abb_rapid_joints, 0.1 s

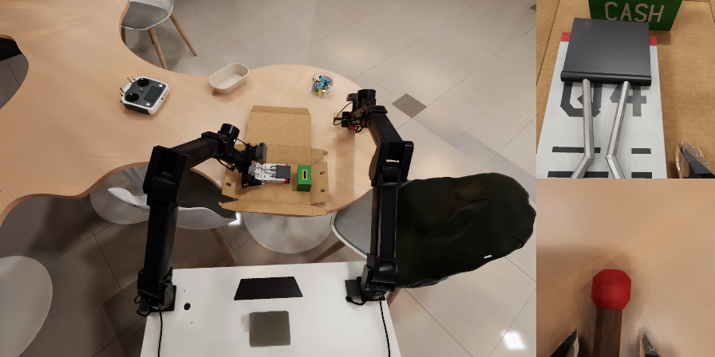R joints -7 151 132 -31 0 -1, 650 -375 13, 60 -6 -80, -9 -100 0, 37. L joints -24 130 94 -34 46 66, 406 2 25, -9 -75 -66, -99 11 1, 87. Camera -145 12 875, 53 -3 -85, -5 -100 1
T_ROB_R: MoveAbsJ [-6.7,150.8,131.6,-30.8,0.3,-0.7], vmax, fine, tool0;
T_ROB_R: g_MoveTo 36.9;
T_ROB_L: MoveAbsJ [-23.8,130.0,94.3,-34.1,46.1,65.8], vmax, fine, tool0;
T_ROB_L: g_MoveTo 87.2;

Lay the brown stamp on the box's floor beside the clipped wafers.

T_ROB_R: MoveAbsJ [-6.7,150.6,130.9,-30.2,0.3,-0.7], vmax, fine, tool0;
T_ROB_R: g_MoveTo 25.0;
T_ROB_L: MoveAbsJ [-22.6,126.0,96.7,-41.1,46.3,67.6], vmax, fine, tool0;
T_ROB_L: g_MoveTo 87.6;
